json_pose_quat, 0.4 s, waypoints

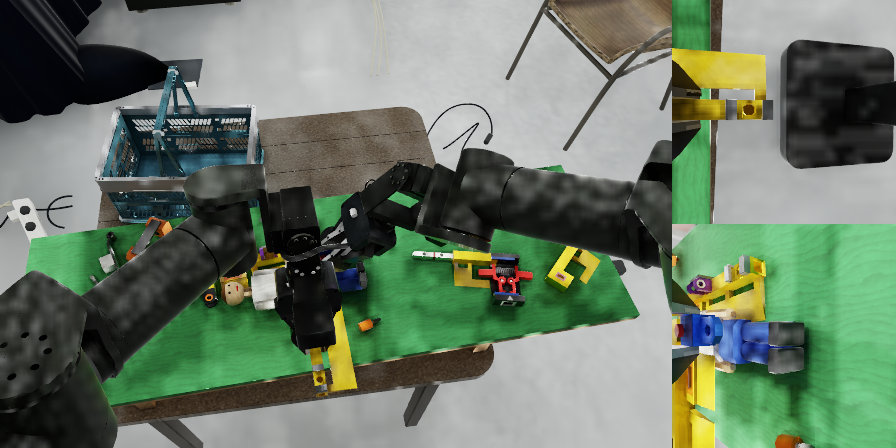R 547 -15 227, 0 65 -76, -100 -1 -1, 24. L 415 23 226, -34 0 -94, 0 100 0, 16. Camera 143 37 937, 54 -9 -84, -17 -99 0
{"right": {"position": [0.547, -0.015, 0.227], "rotation": [0.247, -0.667, 0.660, 0.243], "gripper": 0.024}, "left": {"position": [0.415, 0.023, 0.226], "rotation": [0.171, 0.002, -0.985, 0.001], "gripper": 0.016}}

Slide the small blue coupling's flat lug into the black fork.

{"right": {"position": [0.547, -0.003, 0.226], "rotation": [0.247, -0.666, 0.660, 0.243], "gripper": 0.000}, "left": {"position": [0.416, 0.024, 0.225], "rotation": [0.171, 0.003, -0.985, 0.000], "gripper": 0.000}}
